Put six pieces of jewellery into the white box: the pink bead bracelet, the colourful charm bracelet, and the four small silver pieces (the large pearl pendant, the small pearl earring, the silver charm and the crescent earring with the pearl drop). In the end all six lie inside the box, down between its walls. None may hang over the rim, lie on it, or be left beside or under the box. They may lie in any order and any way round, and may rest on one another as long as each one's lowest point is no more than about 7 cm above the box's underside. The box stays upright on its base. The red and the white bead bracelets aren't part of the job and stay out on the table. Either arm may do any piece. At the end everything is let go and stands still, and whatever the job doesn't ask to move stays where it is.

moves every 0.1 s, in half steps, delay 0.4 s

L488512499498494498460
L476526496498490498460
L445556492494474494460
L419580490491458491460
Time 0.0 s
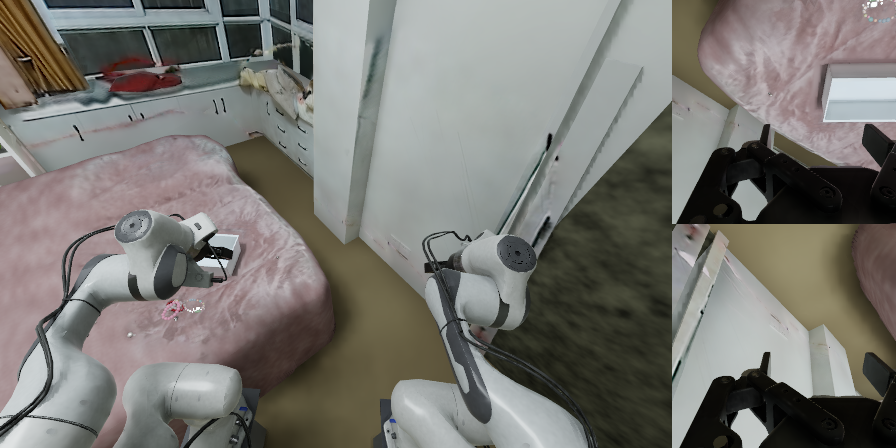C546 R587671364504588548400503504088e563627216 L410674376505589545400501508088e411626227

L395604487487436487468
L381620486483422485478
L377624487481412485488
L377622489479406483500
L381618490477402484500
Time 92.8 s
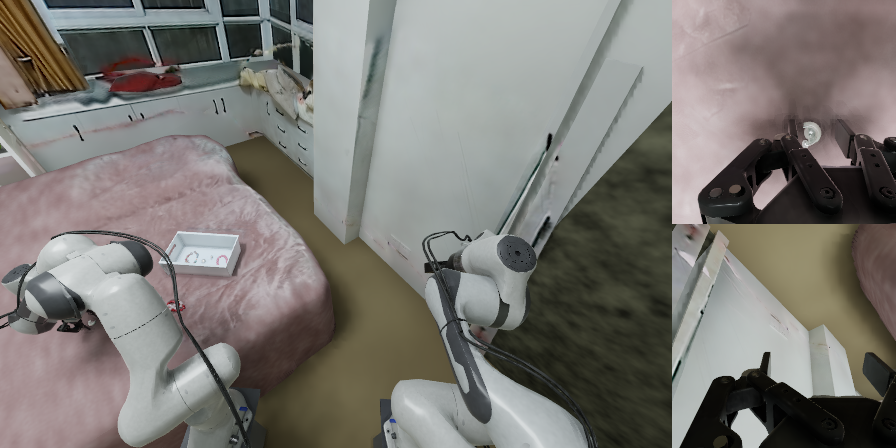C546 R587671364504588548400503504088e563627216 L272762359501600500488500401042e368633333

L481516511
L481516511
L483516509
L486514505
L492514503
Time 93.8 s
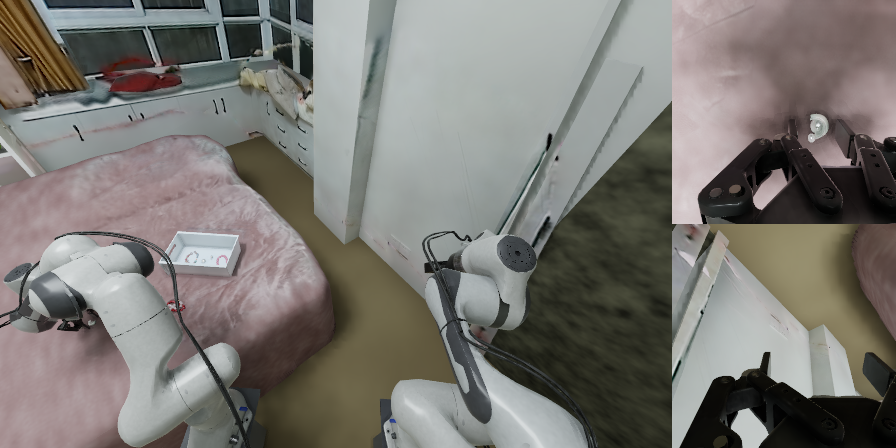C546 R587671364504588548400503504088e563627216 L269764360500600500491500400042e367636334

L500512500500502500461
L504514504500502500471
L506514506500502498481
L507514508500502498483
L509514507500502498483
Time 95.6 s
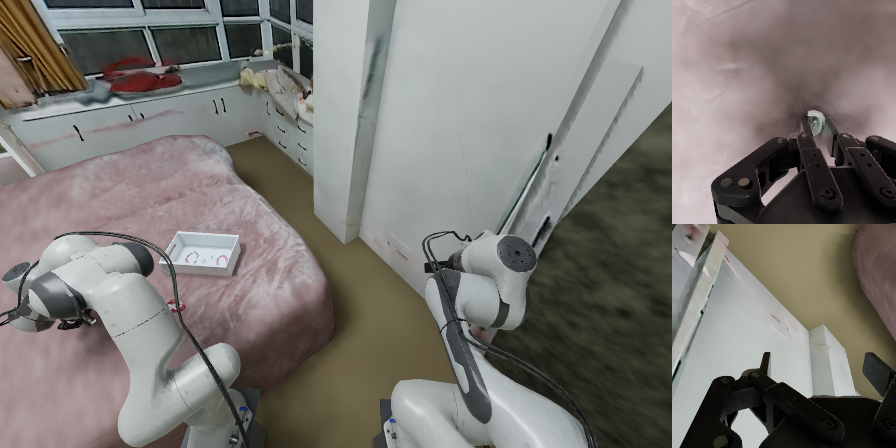C546 R587671364504588548400503504088e563627216 L268763361499600500491500400018e367636334

L676432580498580496490
L672438576498590496490
L666438574498598496490
L660438573498602498490
L658442575498604498490
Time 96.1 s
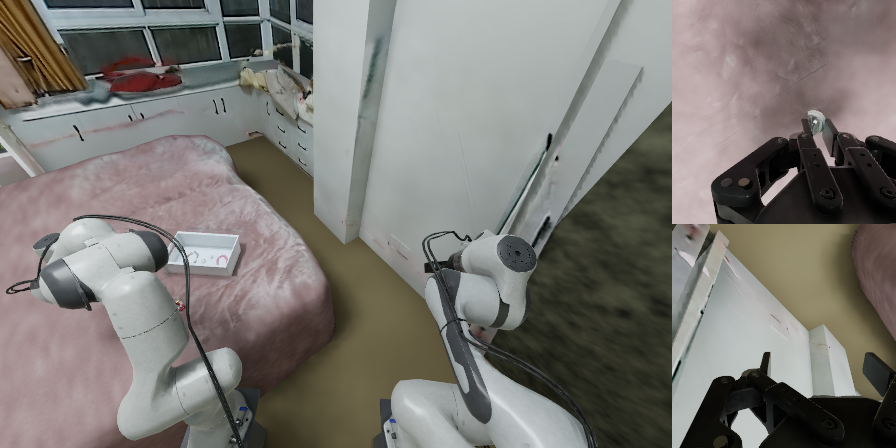C546 R587671364504588548400503504088e563627216 L288749382498600500467500406018e381625334

L658444573498604498490
L658452573496600498490
L656460573496596498490
L647468570496588500490
L639476566494580500490
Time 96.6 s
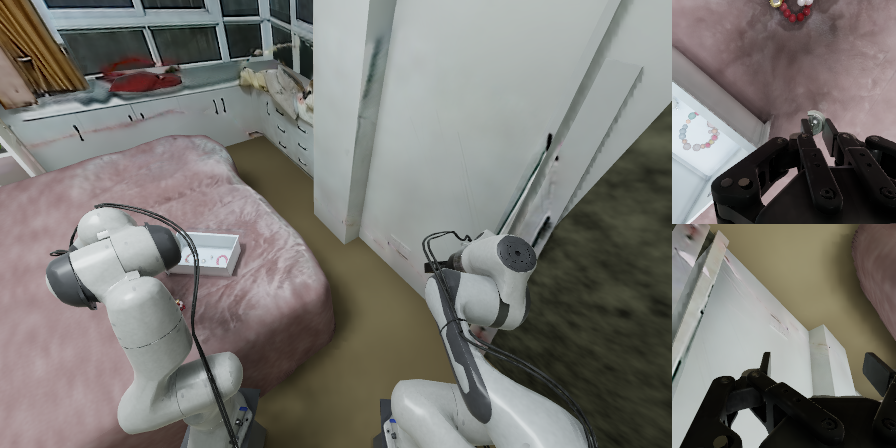C546 R587671364504588548400503504088e563627216 L313741401499600501424500435018e391617331

L616478554494564500490
L595480545494550502490
L562482530494534502490
L541486515494522502490
L518490501492516503490
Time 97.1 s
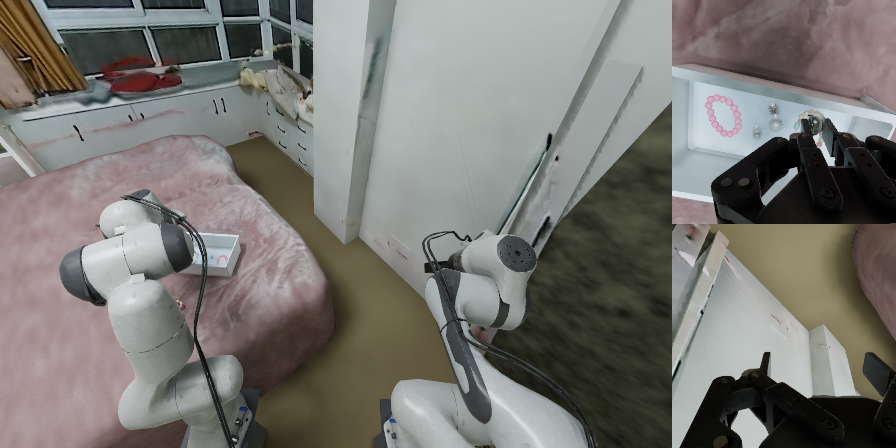C546 R587671364504588548400503504088e563627216 L345736423500600503401501488018e399615331

L503494492492512503490
L497494488492510503490
L497494486492510503490
L497494486492510503490
L497494484494510502490
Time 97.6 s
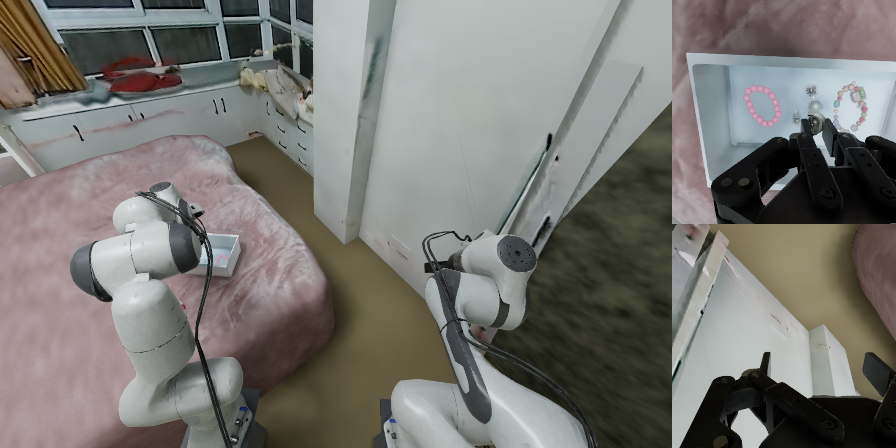C546 R587671364504588548400503504088e563627216 L356735431501600503400501502018e402615332

L497494488496508502490
L499496490
L499496492
L500494494
L500494496
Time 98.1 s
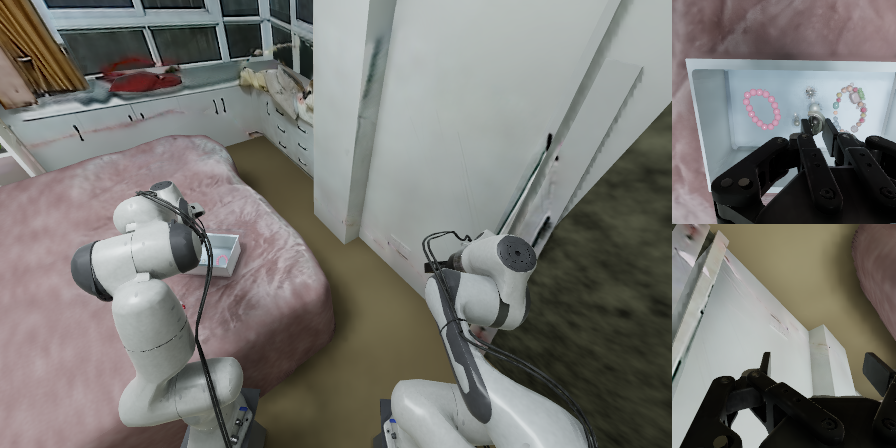C546 R587671364504588548400503504088e563627216 L356735430500600501400500505018e402615333

L500494496
L500496496
L502496496
L502498496
L502500496
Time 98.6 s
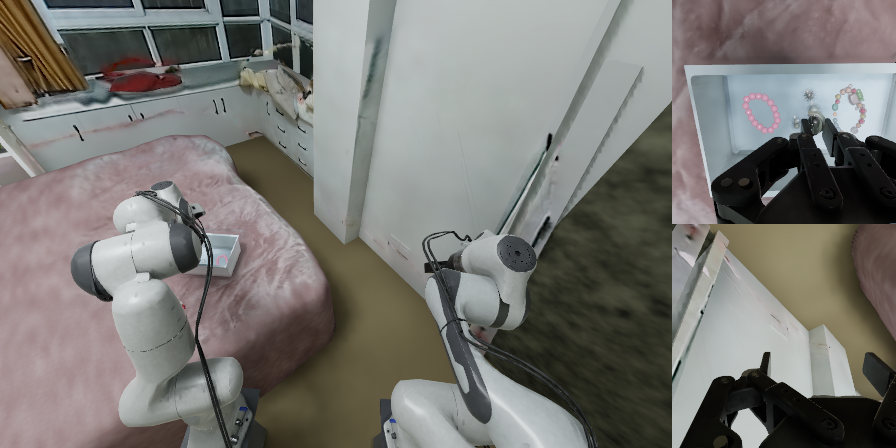C546 R587671364504588548400503504088e563627216 L356735429499600500400499507018e402615333

L502502496
L502502496
L502502498
hold
hold
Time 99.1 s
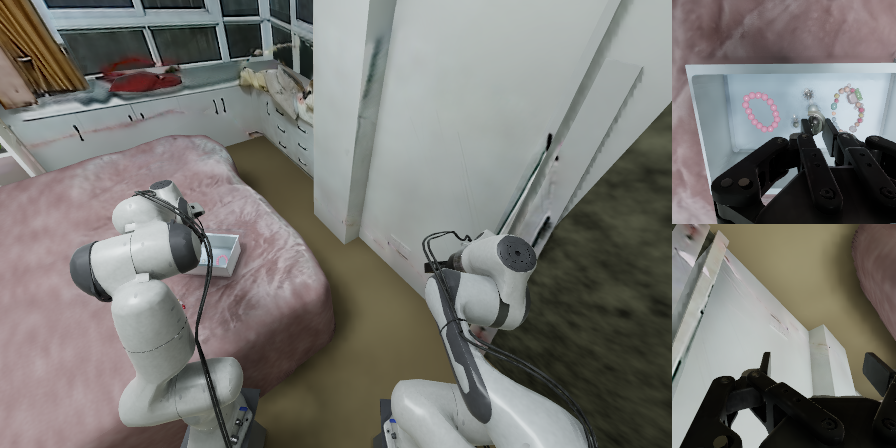C546 R587671364504588548400503504088e563627216 L356734429499600500400499507018e402615332

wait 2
L511514513
L520528523
L528568534
L533608544500498500490
L523632540
L513642535502494498490
L504620530502492498490
L500594528504492498490
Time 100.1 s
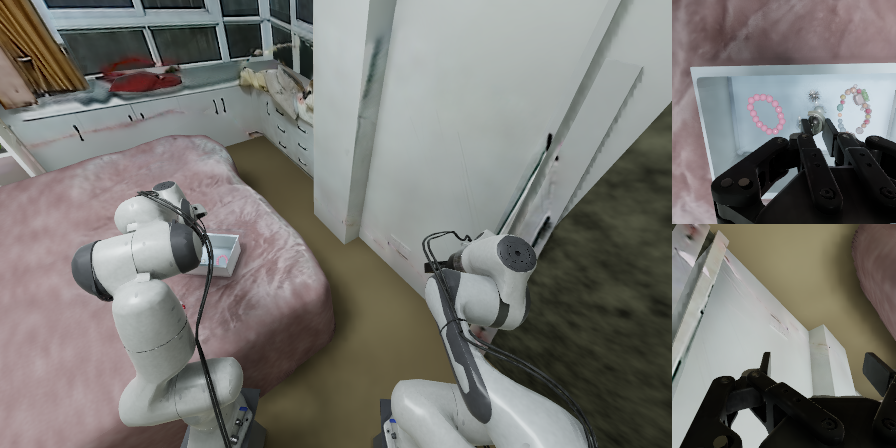C546 R587671364504588548400503504088e563627216 L359737430500600499400500508018e402616334

L498560530504492498490
L500538532506494498490
L500526532506494498490
L500522530506494498490
L500524528504494496490
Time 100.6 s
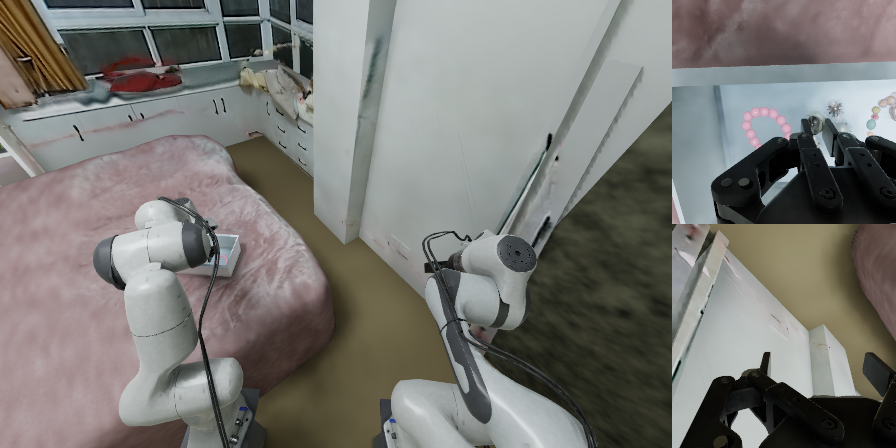C546 R587671364504588548400503504088e563627216 L361757430499600498400499509018e401623342

L500528526504492496490
L502530526504492496514
L502532526504494496513
L502528526506494498513
L502524528506494498505
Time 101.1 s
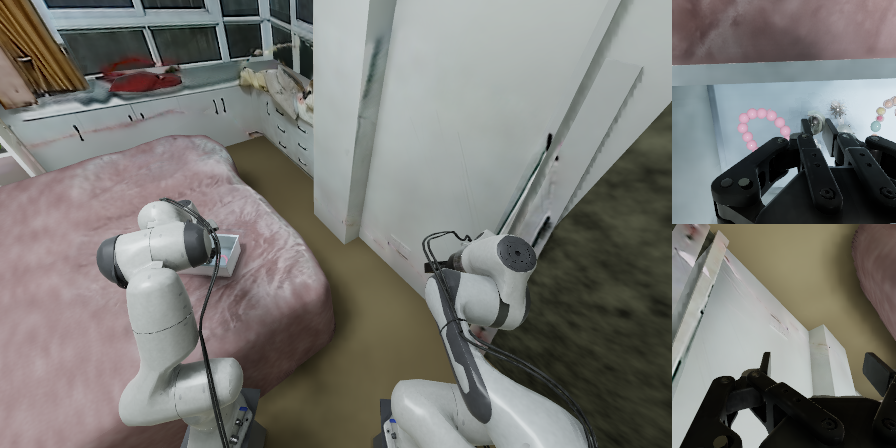C546 R587671364504588548400503504088e563627216 L361759431498600498400499509018e401625344

L502520526506494498500
L502518524504494496500
L502518524504494496500
L502518524504494496500
L500516522504494498500
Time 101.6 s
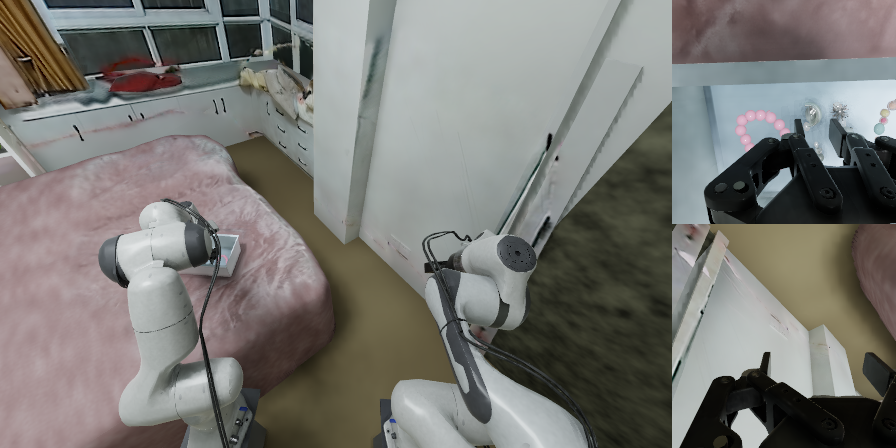C546 R587671364504588548400503504088e563627216 L361761431498600498400499509031e400626345

L499512516
L499508510
L500502504
hold
L502496498
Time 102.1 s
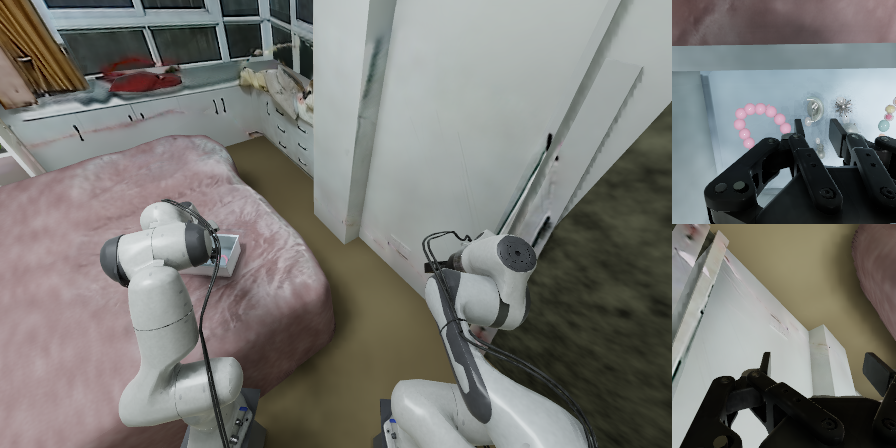C546 R587671364504588548400503504088e563627216 L361763433500600499400500507030e400628346

L502496498
L502496496
L502496496
L502496496
L502496496
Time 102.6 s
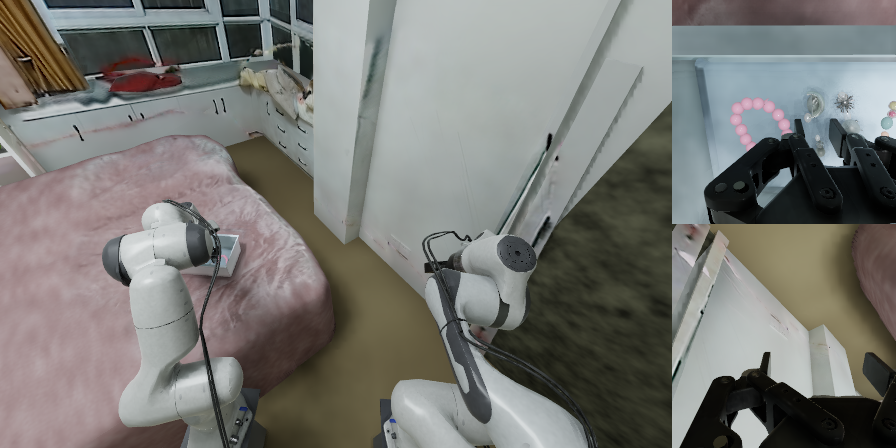C546 R587671364504588548400503504088e563627216 L361764435500600500400500506030e399629347

L502496496
L502496496
L502496496
L502496496
L502496496
L502498496
L502498496
L502500494
L502500496
L500484498
L500468500
L500430500500500500540
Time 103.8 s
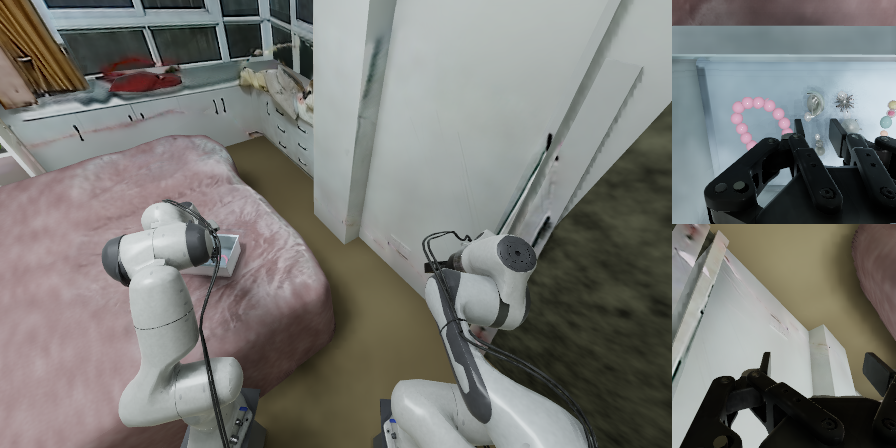C546 R587671364504588548400503504088e563627216 L361763435500600500400500506030e400628347

L500396496498500500540
L501360492496502500540
L499336488496502500540
L491334485496502502536
L485340483494500502527
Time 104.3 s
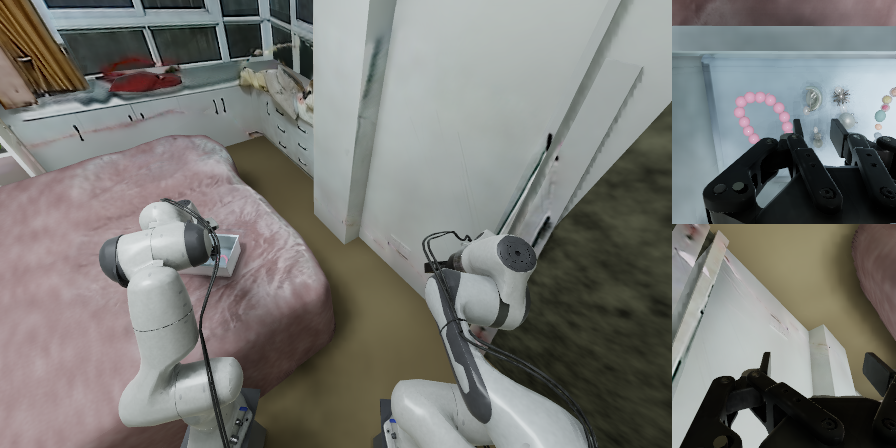C546 R587671364504588548400503504088e563627216 L361759435500600501400500506038e400626344

L470372478494500502517
L460402479494500502508
L457440481494500502500
L457468483494502502500
L465488490494502502500
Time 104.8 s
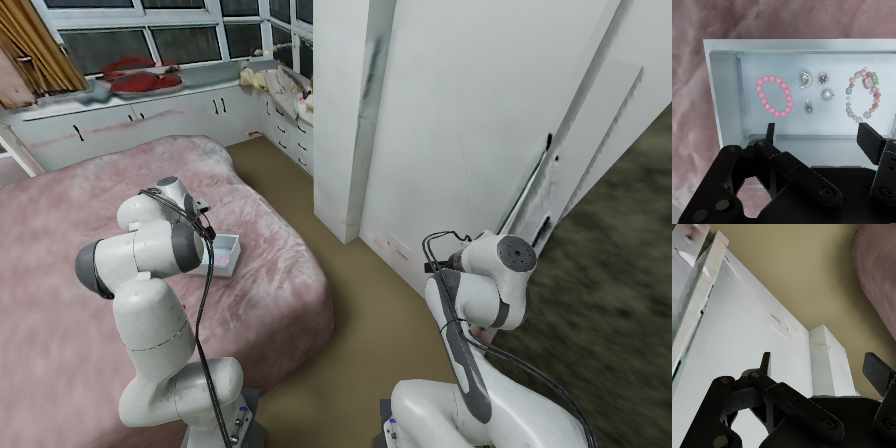C546 R587671364504588548400503504088e563627216 L361730435501600502400501506084e402615333

L476498496494504502500
L482500501494506502500
L484500503494506502500
L484498503494506502500
L484498503494506502500
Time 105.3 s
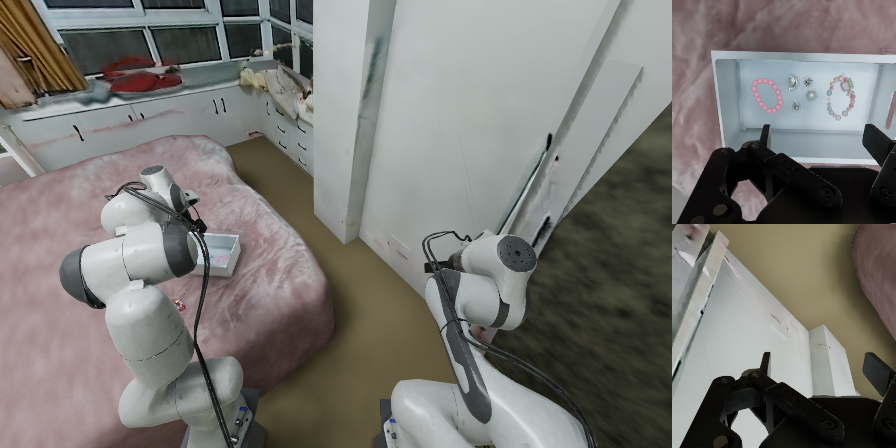C546 R587671364504588548400503504088e563627216 L356719431501600502400501503088e403612327

L486500505496506502500
L488504507
L492506507
L496506504
L498504502
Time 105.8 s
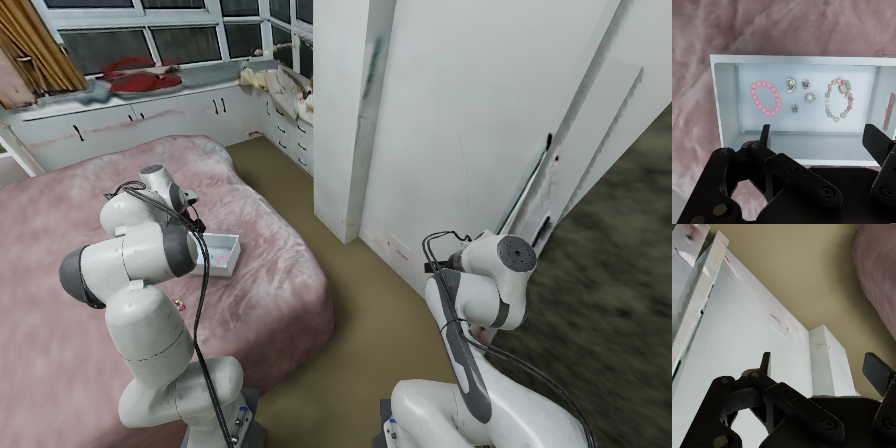C546 R587671364504588548400503504088e563627216 L356719431501600501400501505088e403612328

hold
hold
L502496498
L502496498
L502498498
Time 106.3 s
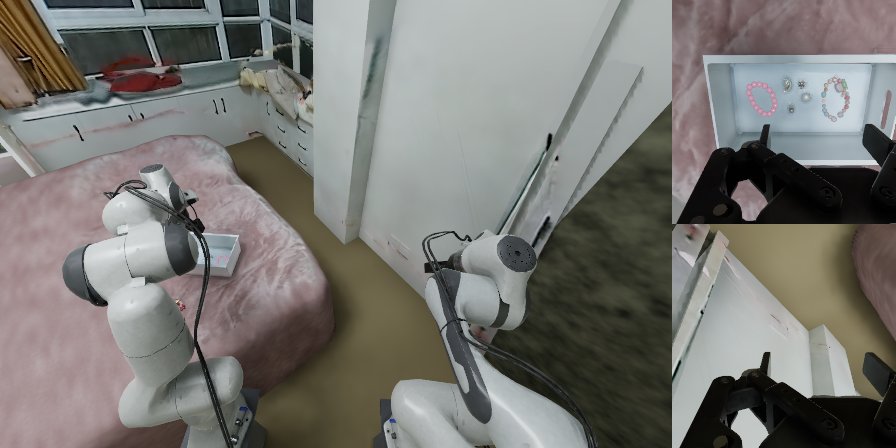C546 R587671364504588548400503504088e563627216 L354720432500600500400500506088e402613329

L502498498
L502498498
L502498498
L502498498
L502498498
L502498498
L502498498
L502498498
L502498498
L504498498
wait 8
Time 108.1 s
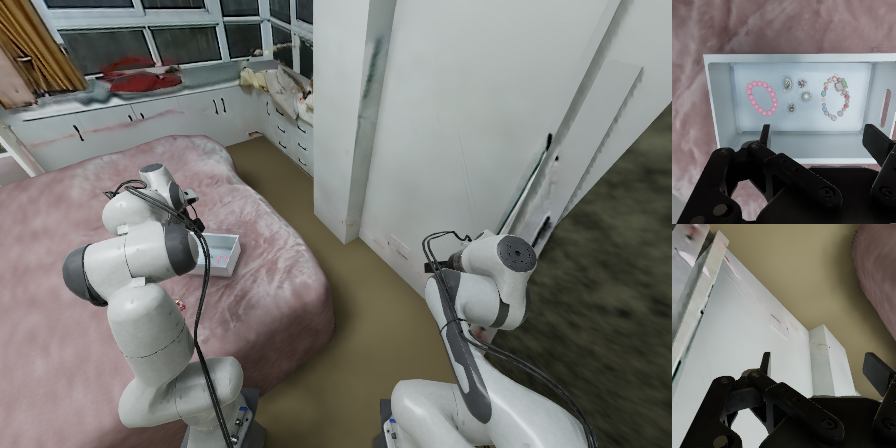C546 R587671364504588548400503504088e563627216 L354719432500600500400500506088e402613329

hold
hold
hold
hold
hold
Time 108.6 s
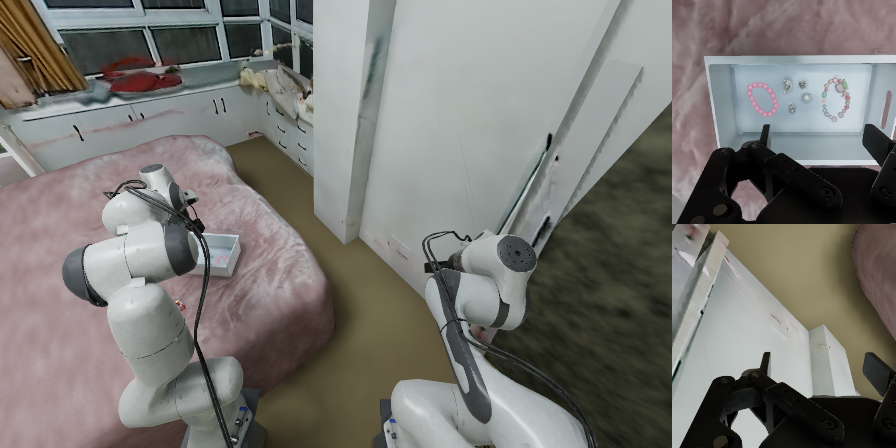C546 R587671364504588548400503504088e563627216 L354719431500600500400500506088e402613329

done
